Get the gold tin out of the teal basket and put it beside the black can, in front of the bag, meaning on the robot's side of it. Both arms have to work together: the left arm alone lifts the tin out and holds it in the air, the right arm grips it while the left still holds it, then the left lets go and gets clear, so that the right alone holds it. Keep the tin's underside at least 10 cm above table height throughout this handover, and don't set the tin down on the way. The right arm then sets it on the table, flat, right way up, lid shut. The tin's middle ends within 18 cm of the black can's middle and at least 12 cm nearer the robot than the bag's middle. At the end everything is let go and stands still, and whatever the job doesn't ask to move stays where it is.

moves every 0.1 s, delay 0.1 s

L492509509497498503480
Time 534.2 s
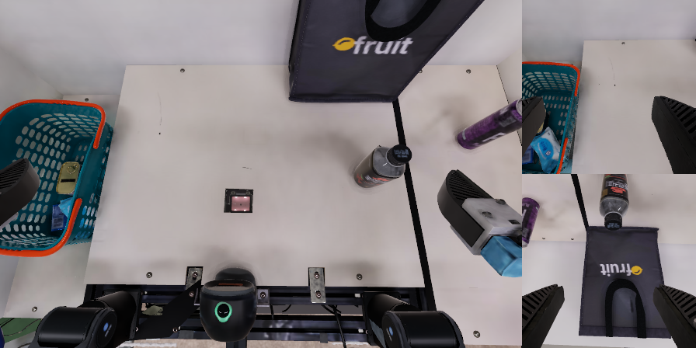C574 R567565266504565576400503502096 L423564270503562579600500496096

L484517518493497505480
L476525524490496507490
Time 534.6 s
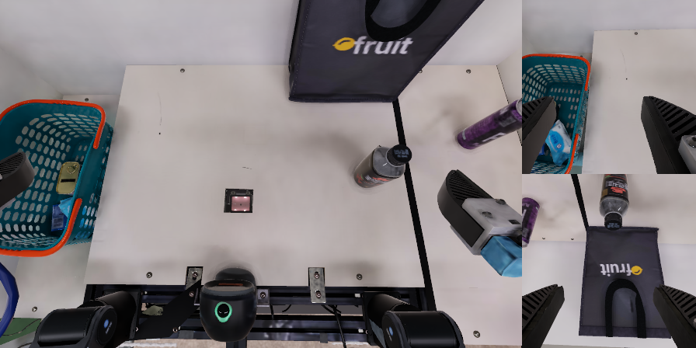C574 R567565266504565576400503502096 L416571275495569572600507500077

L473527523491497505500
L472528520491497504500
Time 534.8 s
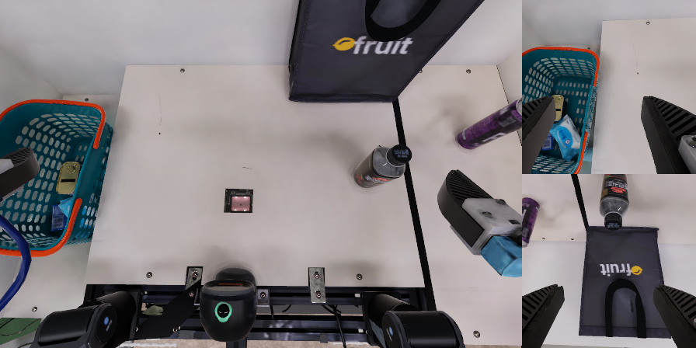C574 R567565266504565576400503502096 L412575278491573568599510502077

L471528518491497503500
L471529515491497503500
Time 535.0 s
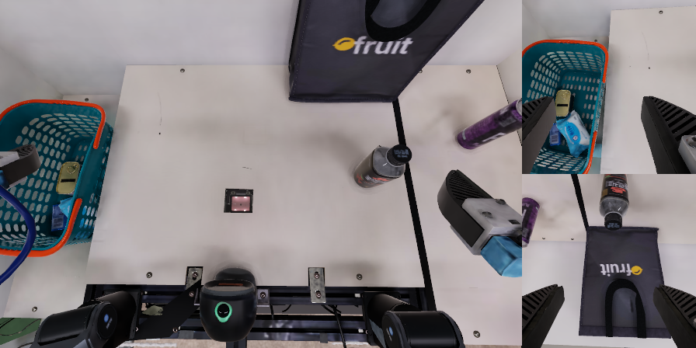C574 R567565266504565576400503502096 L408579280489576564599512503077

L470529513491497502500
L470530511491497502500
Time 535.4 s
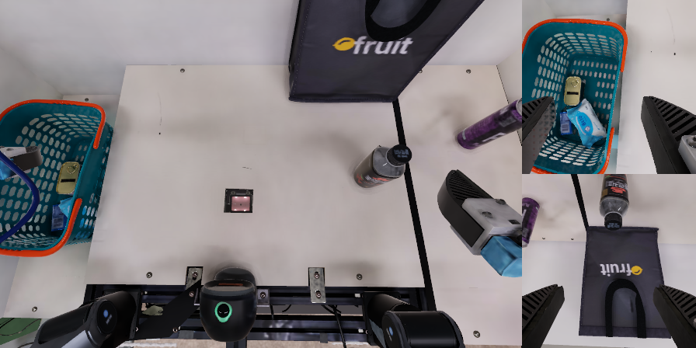C574 R567565266504565576400503502096 L396591283484584553599516506077

L469531505492498500500
L470532504492498500500
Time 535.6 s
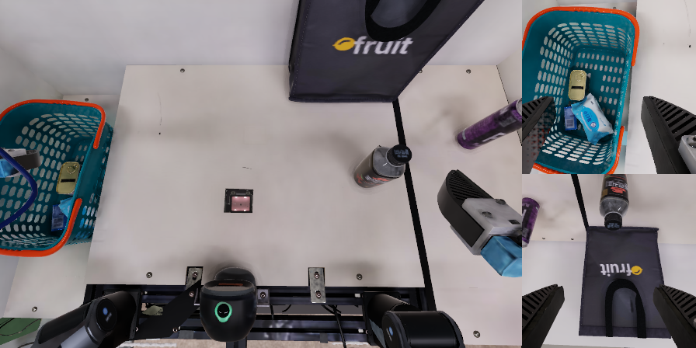C574 R567565266504565576400503502096 L392595284483586549599516506077

L470532502493498499500
L470533501493498499500
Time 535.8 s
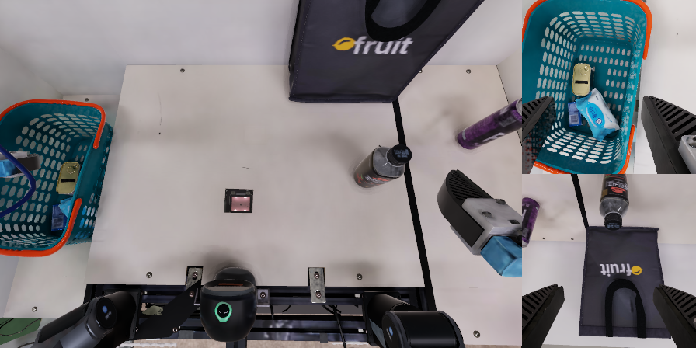C574 R567565266504565576400503502096 L386601284483589543598516506077

L471533499494498498500
L472534499494498498500
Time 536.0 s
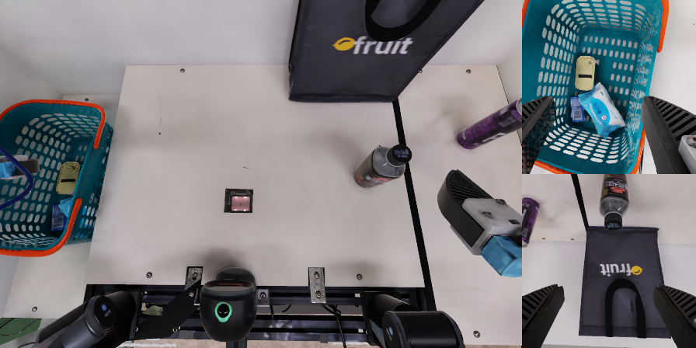C574 R567565266504565576400503502096 L382605283483590540598516507077

L473535498494498498500
L474536498495498498500
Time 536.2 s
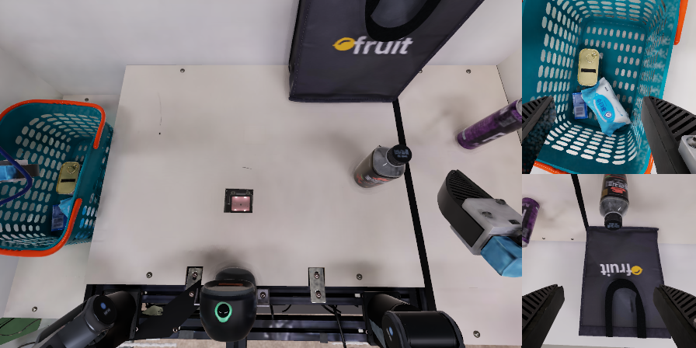C574 R567565266504565576400503502096 L377612282483592535599515507077

L475537498496498497500
L476537499496498497500
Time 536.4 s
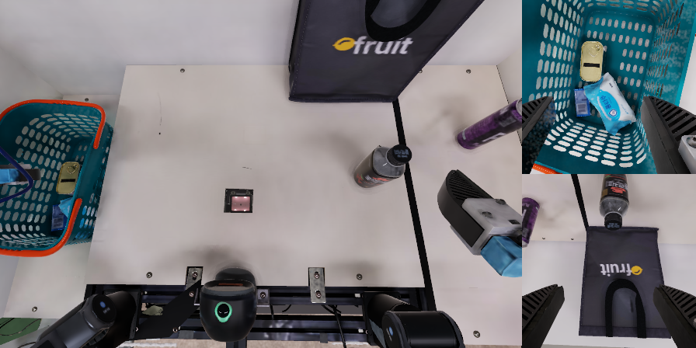C574 R567565266504565576400503502096 L373618281484594532599514508077

L478539502497499498500
L480540504
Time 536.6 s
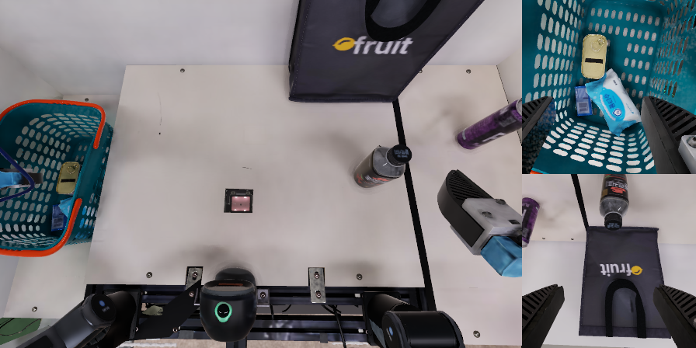C574 R567565266504565576400503502096 L370623281485594530599513508077

L481541505499499498500
L483541508
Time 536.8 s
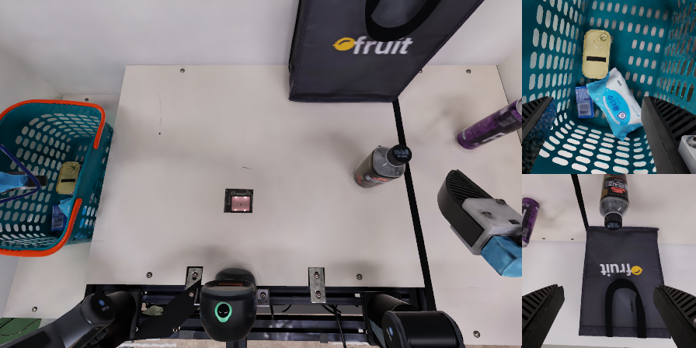C574 R567565266504565576400503502096 L366631282486595528599512508077

L485541511
L487541512
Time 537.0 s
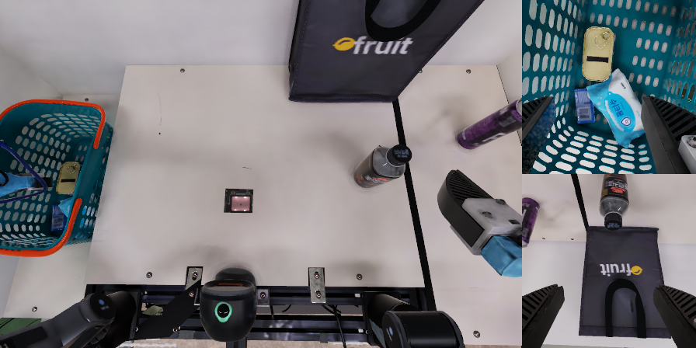C574 R567565266504565576400503502096 L364638283487595527599511508077

L489540511
L491537510
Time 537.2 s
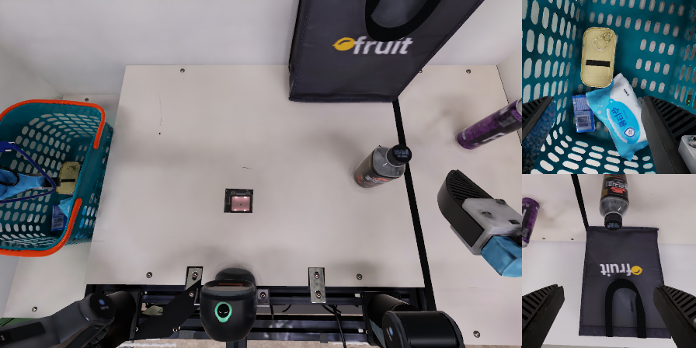C574 R567565266504565576400503502096 L362645285487595527599511508077

L492532509
L493527507
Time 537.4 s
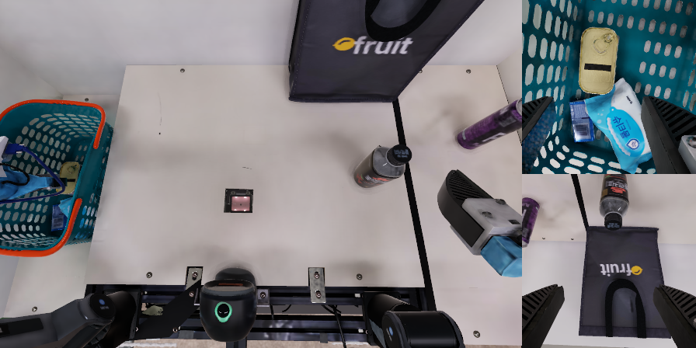C574 R567565266504565576400503502096 L361651286487595527599511508077

L495520506501498501500
L496517505
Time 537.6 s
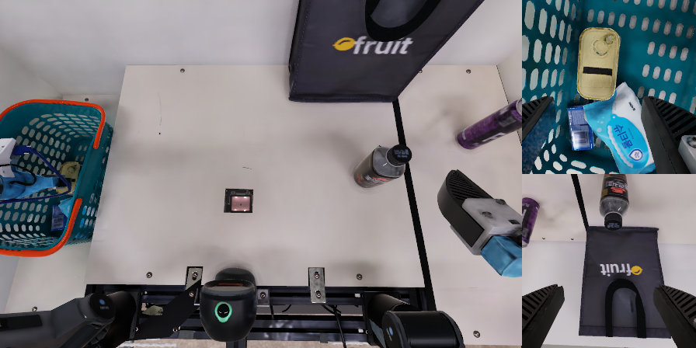C574 R567565266504565576400503502096 L360653287487595528599511508077

L497514504
L498513503
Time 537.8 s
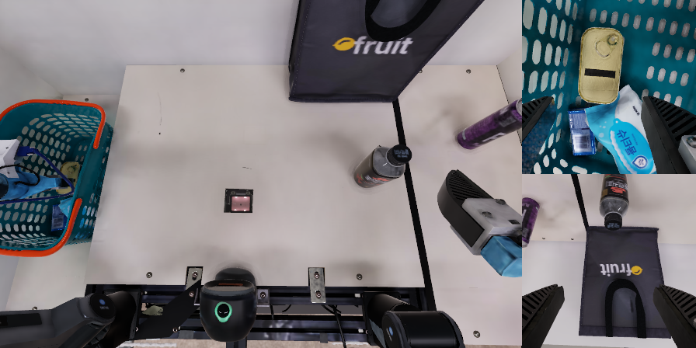C574 R567565266504565576400503502096 L359656287486595528599512508077

L499512503
L500511503
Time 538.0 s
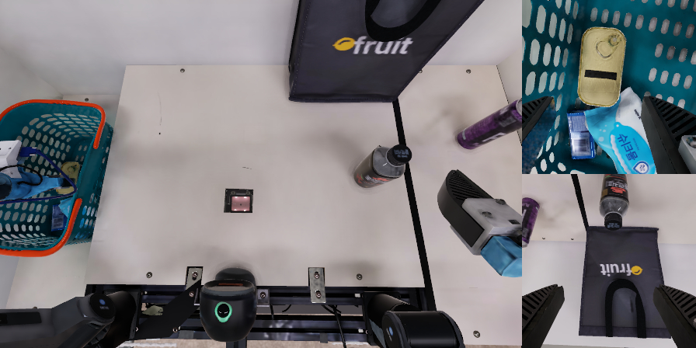C574 R567565266504565576400503502096 L359658288486595528599512509077

L500511503
L500510503
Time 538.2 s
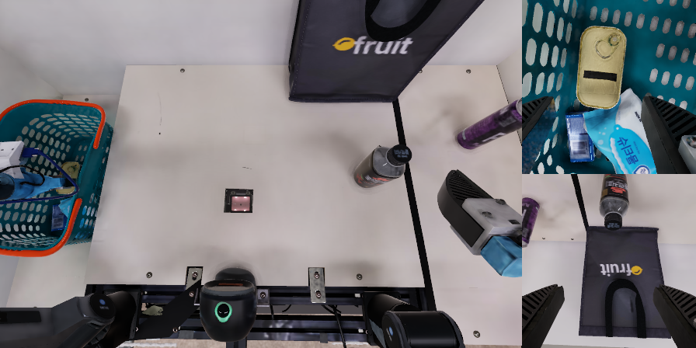C574 R567565266504565576400503502096 L358659288486595528599512510077

L500507503
L500505502
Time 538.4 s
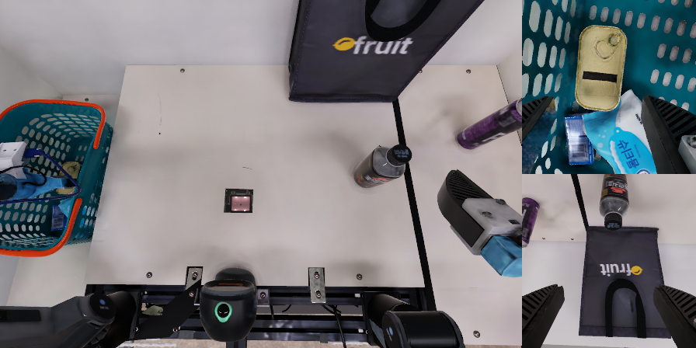C574 R567565266504565576400503502096 L358661288486595528599512510077

L501503502
L501502502
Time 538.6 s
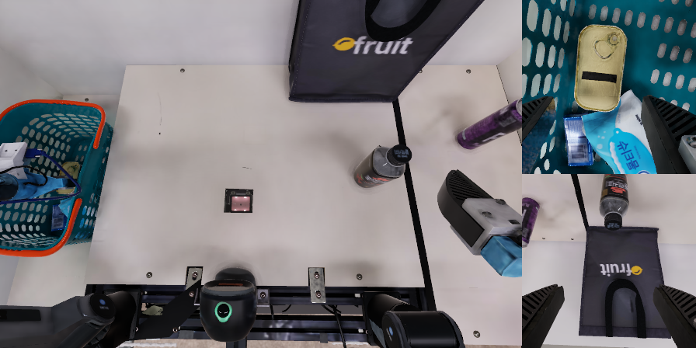C574 R567565266504565576400503502096 L358661288486595528599512510077

L501502502
L501502502
L501502502
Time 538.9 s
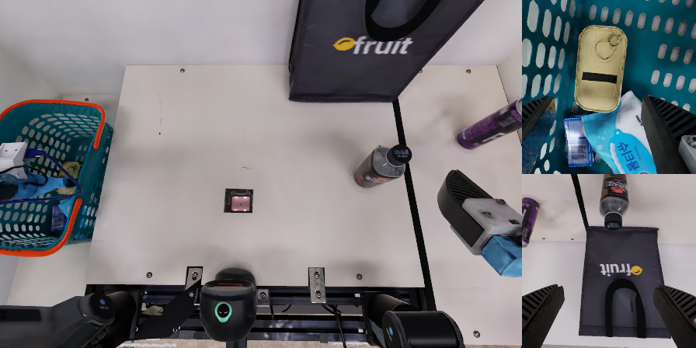C574 R567565266504565576400503502096 L358661288486595528599512510077

L501501501
hold
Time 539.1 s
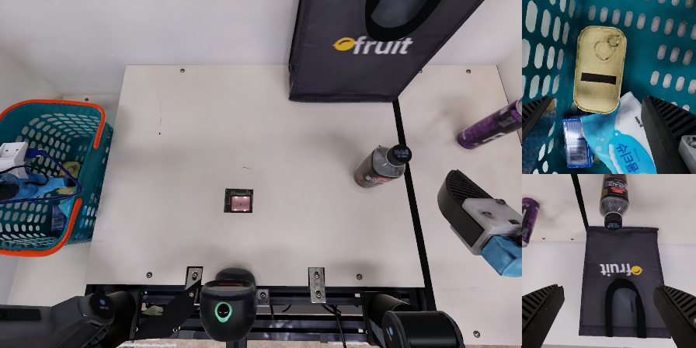C574 R567565266504565576400503502096 L358661289486595528599512510077

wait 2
L498513502499505501500
L496523504498510502500
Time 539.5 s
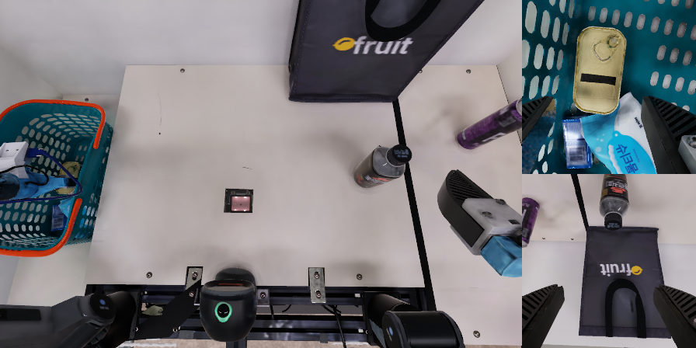C574 R567565266504565576400503502096 L358662289486595528599512509077

L495524504498510502500
L493519506500507502500
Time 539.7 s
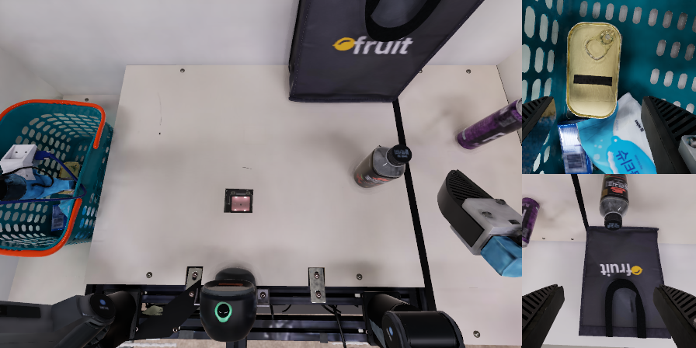C574 R567565266504565576400503502096 L359667289488596527599512503077

L491514508501503502500
L491511508
